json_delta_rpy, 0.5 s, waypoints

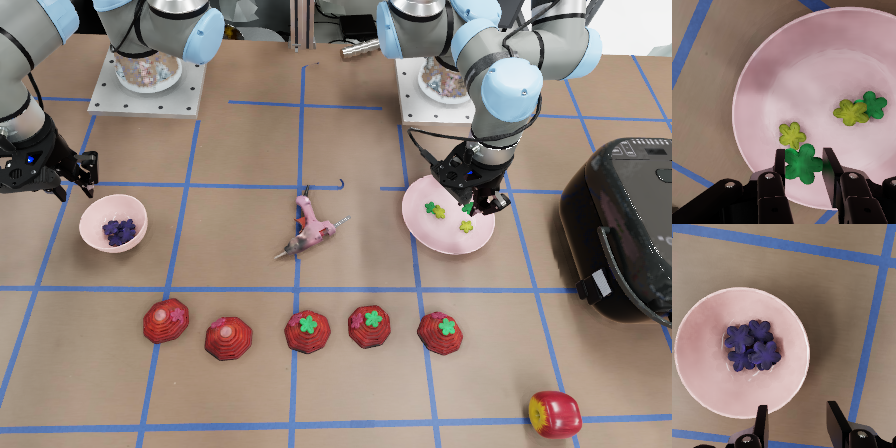R 417 -400 121, 0 0 -100, 18 -98 0, 43. L 413 333 97, 0 14 -99, -84 -54 -8, 29. Camera 857 11 802, -49 7 -87, 2 100 7

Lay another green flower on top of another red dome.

{"right": {"position": {"x": 0.0, "y": -0.1, "z": 0.0}, "grip": 0.50}, "left": {"position": {"x": 162.9, "y": -149.1, "z": 19.8}, "rotation": {"roll": -3.6, "pitch": -0.6, "yaw": -5.4}, "grip": 0.00}}
